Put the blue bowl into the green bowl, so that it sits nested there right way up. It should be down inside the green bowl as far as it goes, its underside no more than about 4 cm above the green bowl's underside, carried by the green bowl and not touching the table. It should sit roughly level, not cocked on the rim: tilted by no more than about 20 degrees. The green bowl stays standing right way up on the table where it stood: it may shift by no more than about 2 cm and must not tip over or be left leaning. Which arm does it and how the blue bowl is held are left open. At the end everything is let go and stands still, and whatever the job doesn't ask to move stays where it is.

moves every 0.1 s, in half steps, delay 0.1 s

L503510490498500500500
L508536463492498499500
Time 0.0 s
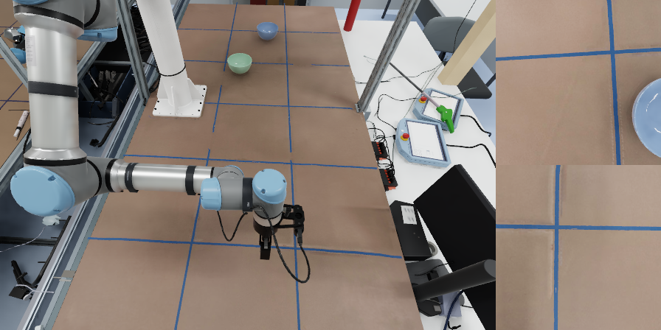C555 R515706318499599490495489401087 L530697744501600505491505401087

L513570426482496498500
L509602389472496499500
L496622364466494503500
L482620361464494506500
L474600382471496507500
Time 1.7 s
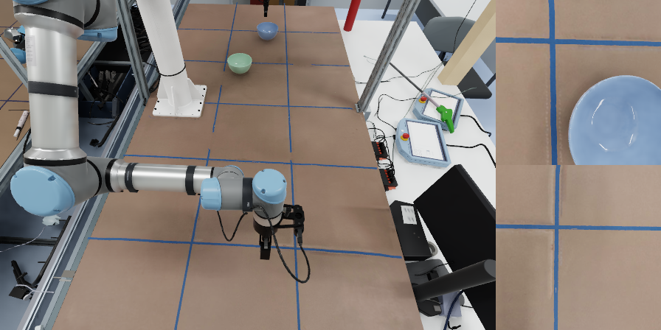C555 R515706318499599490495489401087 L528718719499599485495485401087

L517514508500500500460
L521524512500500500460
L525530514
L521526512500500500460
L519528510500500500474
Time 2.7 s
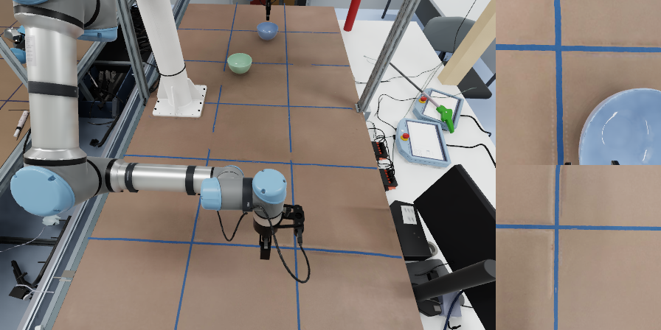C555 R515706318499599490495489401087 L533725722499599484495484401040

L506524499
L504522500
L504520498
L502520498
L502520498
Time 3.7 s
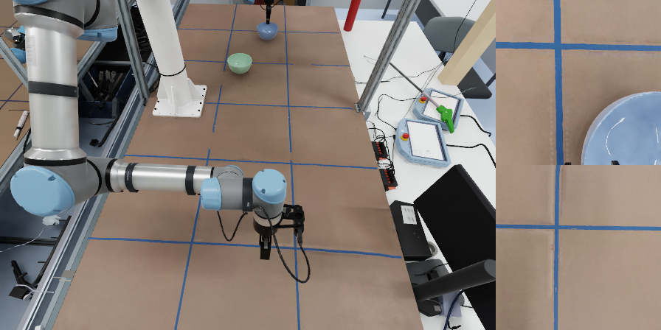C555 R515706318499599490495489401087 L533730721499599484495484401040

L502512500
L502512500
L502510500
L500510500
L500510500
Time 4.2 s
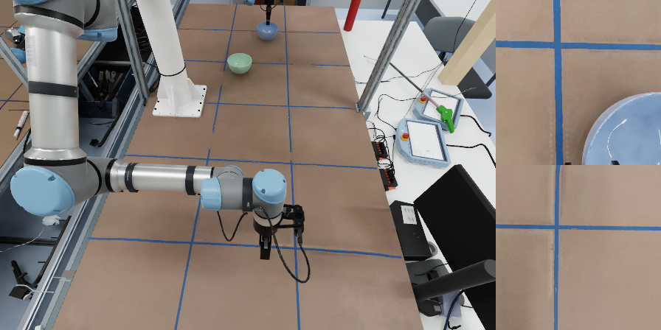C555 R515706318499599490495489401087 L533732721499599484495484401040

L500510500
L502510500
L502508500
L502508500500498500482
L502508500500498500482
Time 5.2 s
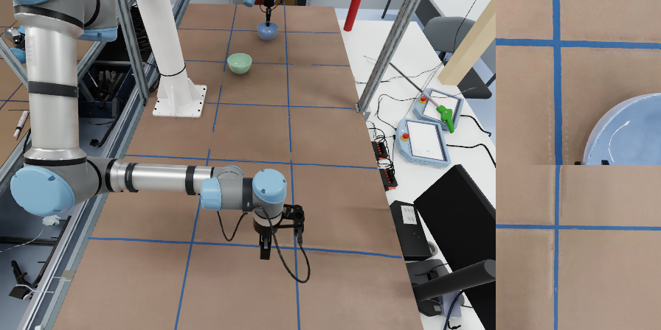C555 R515706318499599490495489401087 L533734721499599484495484401022

L500502500500500500478
L500502500500500500485
L500502500500500500493
L500500500500500500493
L500488500500500500493
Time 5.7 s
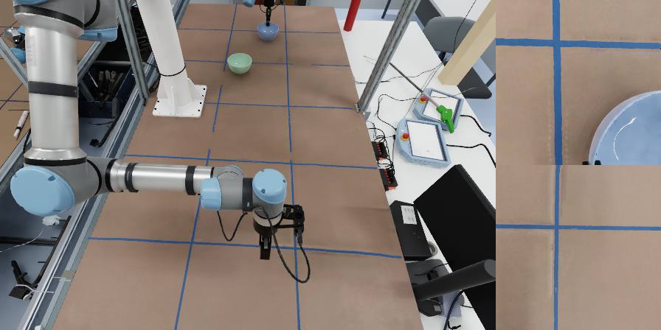C555 R515706318499599490495489401087 L533735720499599484495484401007

L500476500
L497448492
L492422485
L480394460
L468376437
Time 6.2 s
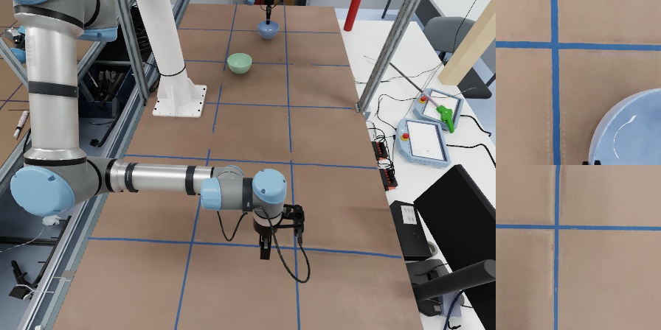C555 R515706318499599490495489401087 L533730720499599484495484401007

L455368408
L444368387
L453398408
L448400401
L445402393
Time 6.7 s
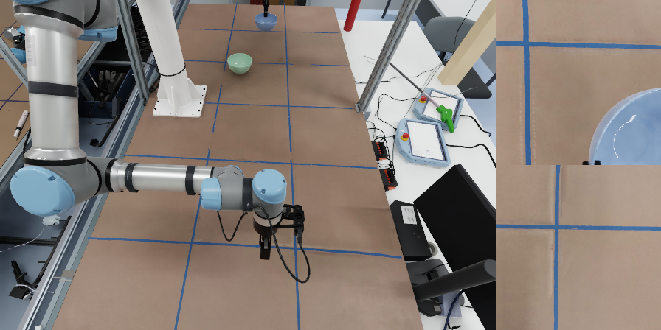C555 R515706318499599490495489401087 L527712707499599484495484401007

L445404393
L447408397
L457424416
L465442435
L478462458
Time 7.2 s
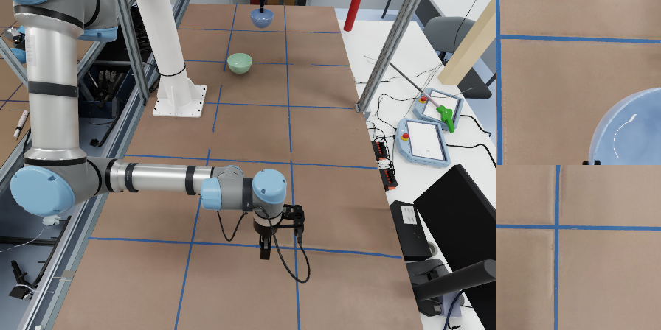C555 R515706318499599490495489401087 L520698692499599484495484401007

L485476475
L493486487
L495492494
L498496498
hold
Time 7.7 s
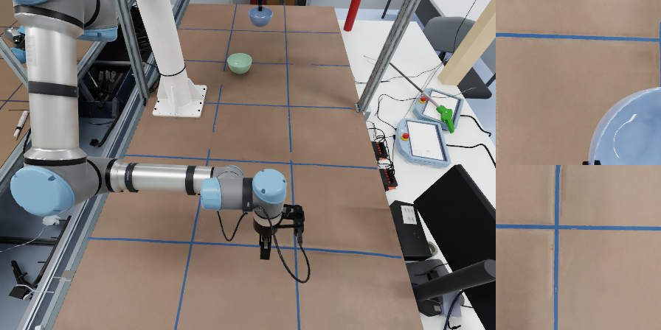C555 R515706318499599490495489401087 L518695688499599484495484401007

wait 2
L497504490
L490516465504500502493
L478532426508502503493
L464548379512504503493
L443562335512504501493
L423568295512504499493
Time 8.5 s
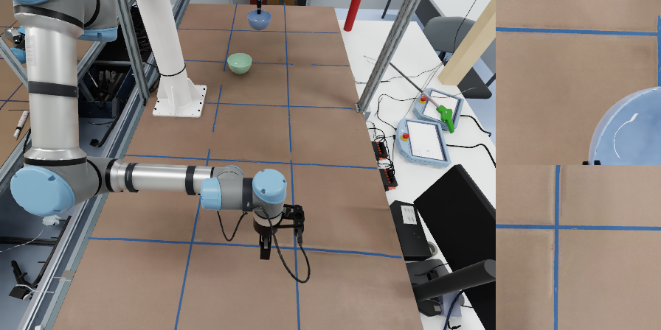C555 R515706318499599490495489401087 L515698680498599487494487401007

L400568267506504497493
L417552311
L402544305498500498493
L392534306492498499493
L382526305488496499493
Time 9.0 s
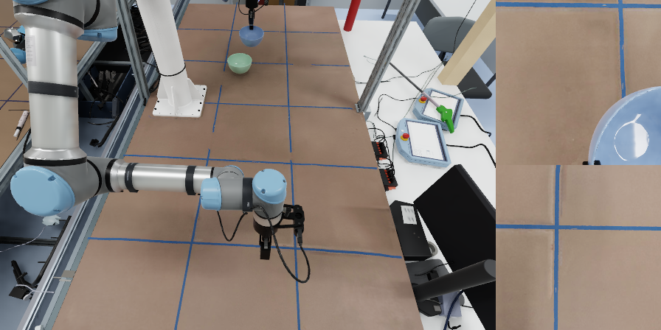C555 R515706318499599490495489401087 L503707651498600491493491401006

L383518321486496499493
L403510359488496499493
L434504404490496499493
L460500444494498501493
L479500470
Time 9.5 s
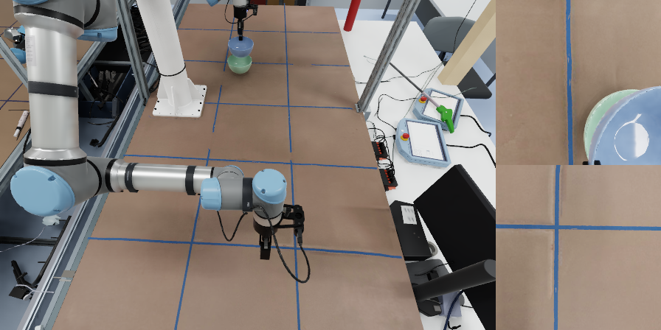C555 R515706318499599490495489401087 L488710627499599486495486401006

L490500485
L495500490
L499500494
L500500496
hold
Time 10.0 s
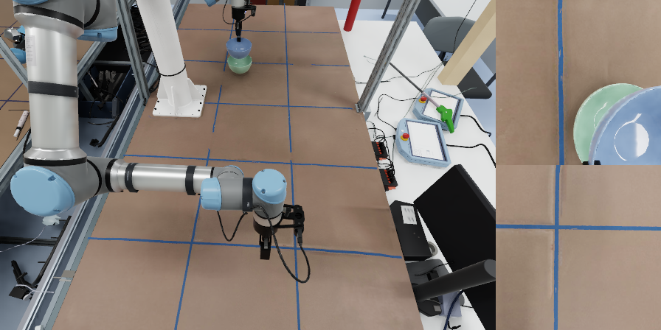C555 R515706318499599490495489401087 L486710625499599485495485401007

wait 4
L502512502
L502524502
L502534504
L502540502
L502534502
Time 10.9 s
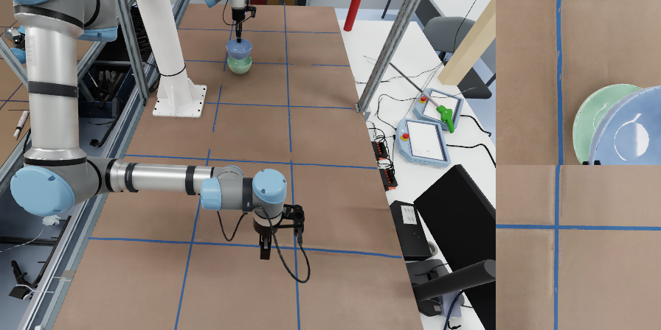C555 R515706318499599490495489401087 L486712624499599484495484401006

L502534502
L502532502
L502530502
L500530502
L500530500
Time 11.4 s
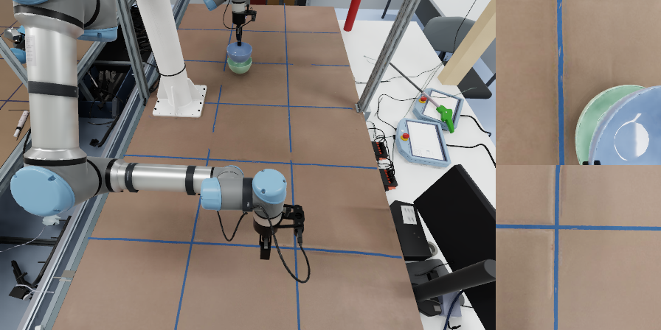C555 R515706318499599490495489401087 L486717624499599484495484401006

L500528500
L500526500
L500524500
L500522502
L500520502
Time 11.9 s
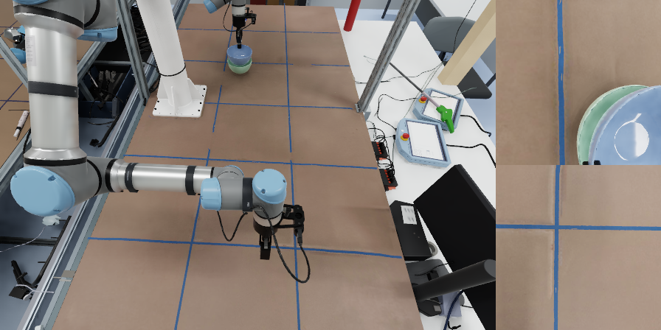C555 R515706318499599490495489401087 L486721624499599484495484401006

L500518502
L500516500
L500514500
L500512500
L500512500
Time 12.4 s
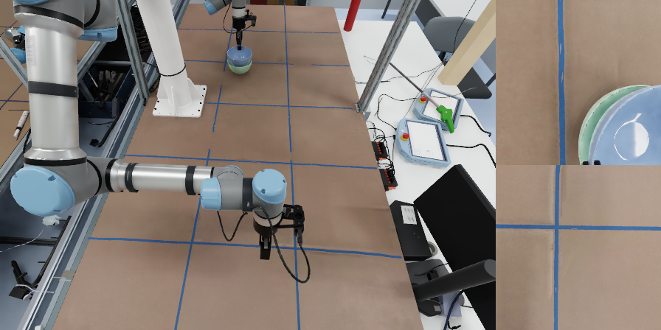C555 R515706318499599490495489401087 L486723624499599484495484401006

L500510502
L500510502
L500510502
L500510500
L500510500
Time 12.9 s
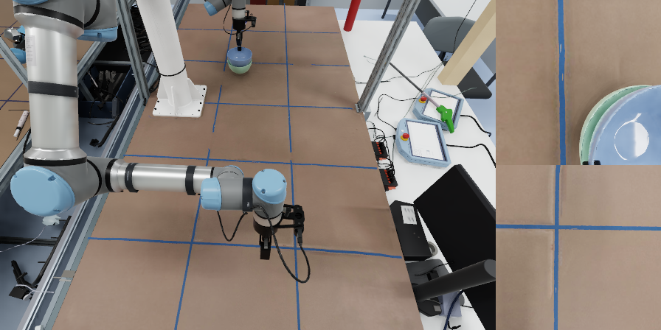C555 R515706318499599490495489401087 L486724624499599484495484401006

L500510500
L500510500
L500510502
L500510502
L500510502
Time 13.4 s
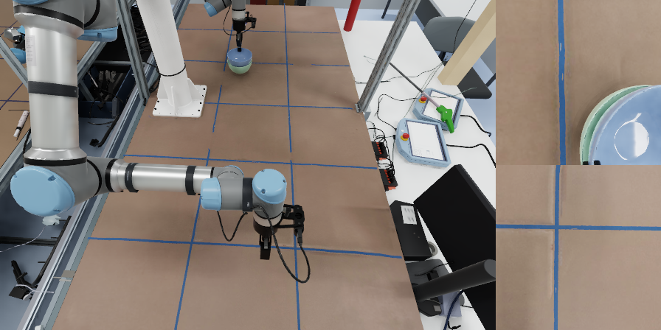C555 R515706318499599490495489401087 L486726624499599484495484401006

L500508500
L500506500
hold
hold
hold
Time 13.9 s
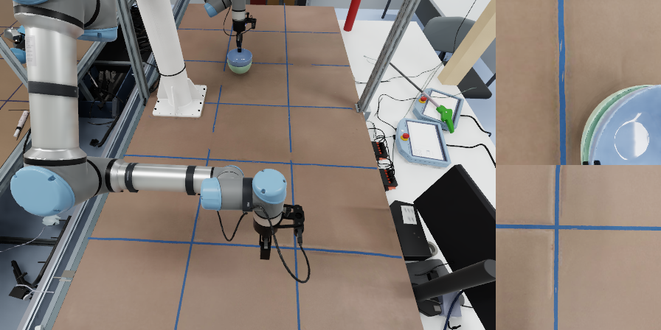C555 R515706318499599490495489401087 L486727624499599484495484401006

hold
L500500502500500500523
L500498502500500500523
L500482504500500500540
L501466506500500500540
L501424512500500500540
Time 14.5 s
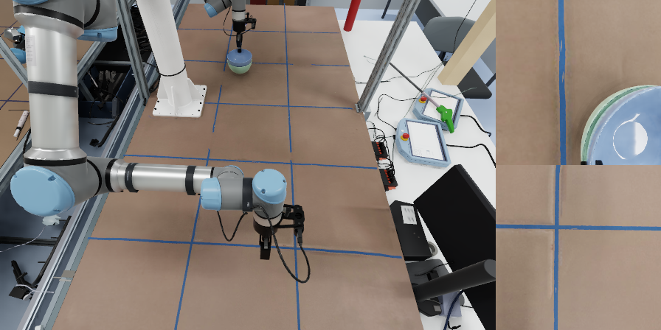C555 R515706318499599490495489401087 L486726624499599484495484401018

L500388518500500500540
L502364536500500500540
L501350552500500500540
L502368558500500500539
L502390556500500500530
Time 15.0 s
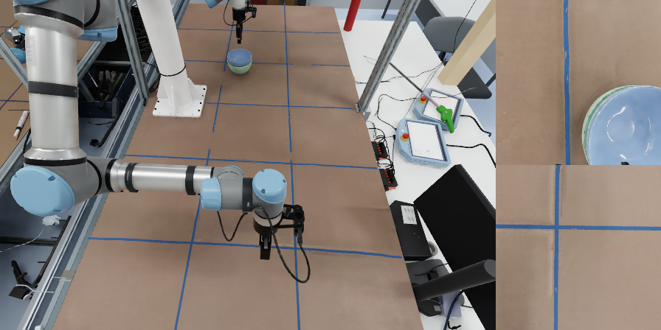C555 R515706318499599490495489401087 L487711628499599485495484401063

L500426540500500500517
L499454526500500500507
L497476514
L499488508
L498494504
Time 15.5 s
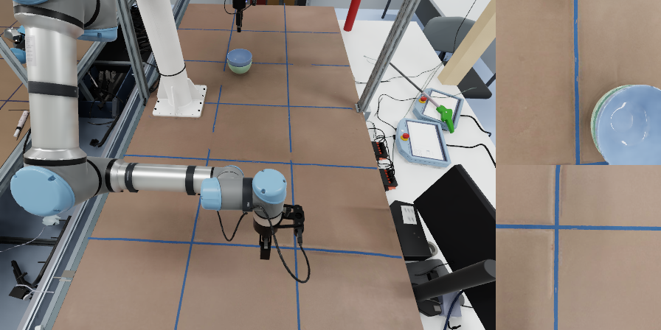C555 R515706318499599490495489401087 L487700634499599485495484401087

L498496502
hold
hold
hold
hold
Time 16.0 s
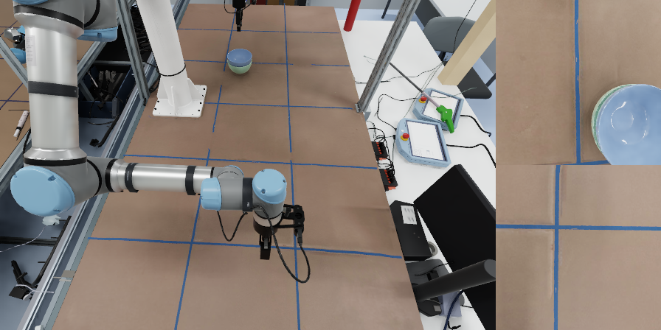C555 R515706318499599490495489401087 L487699634499599485495485401087

hold
hold
hold
hold
hold
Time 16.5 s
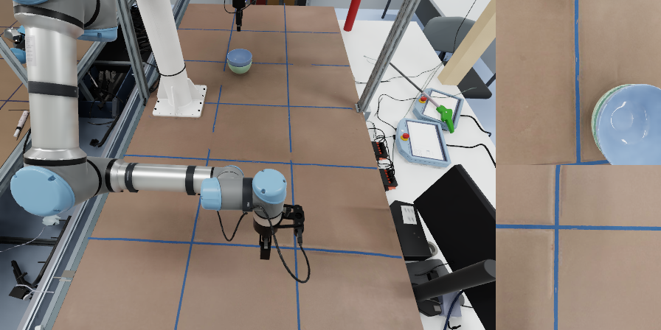C555 R515706318499599490495489401087 L487699634499599485495485401087

hold
hold
hold
hold
hold
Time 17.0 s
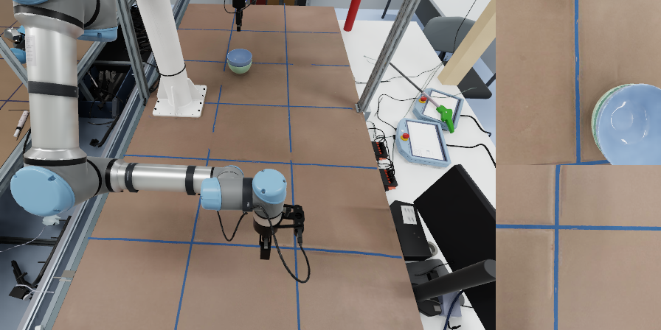C555 R515706318499599490495489401087 L487699634499599485495485401087

done
